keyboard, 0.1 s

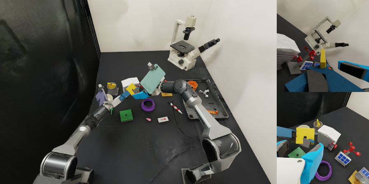R -2 612 541, -64 60 48, 58 -2 81, 92. L -77 610 562, 57 -1 82, 54 -75 -38, 9. Camera 858, -1 75 66, 100 1 0

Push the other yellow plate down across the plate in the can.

R> a2 w1 k1 l1 L> x9
